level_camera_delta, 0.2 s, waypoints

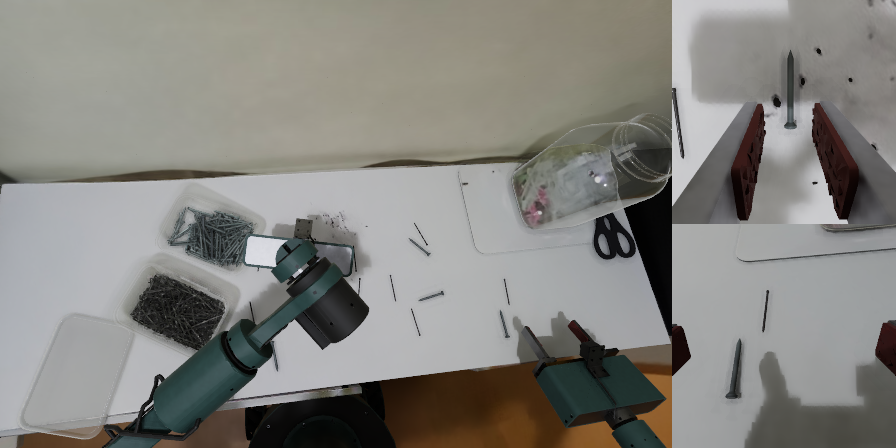R 446 623 -5, -12 60 79, 99 6 11, 86. L 1 641 133, 2 97 24, 100 0 -10, 20. Camera 697, 9 96 28, 100 -10 0

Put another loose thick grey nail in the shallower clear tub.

L503501498500501500499
